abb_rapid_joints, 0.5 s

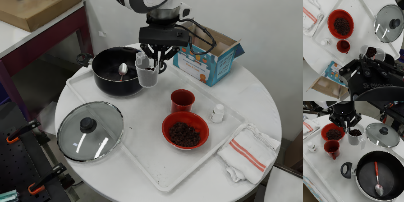R joints -18 24 14 -110 -7 132 -47, 619 -46 228, -2 3 -100, -73 68 4, 4. Camera 197 -524 711, 44 54 -72, 78 -62 2
MoveAbsJ [-18.1,23.9,14.1,-109.8,-6.9,132.5,-46.7], vmax, fine, tool0;
g_MoveTo 3.6;

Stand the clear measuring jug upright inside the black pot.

MoveAbsJ [-12.4,20.1,15.8,-115.3,-3.9,132.8,-30.2], vmax, fine, tool0;
g_MoveTo 0.3;
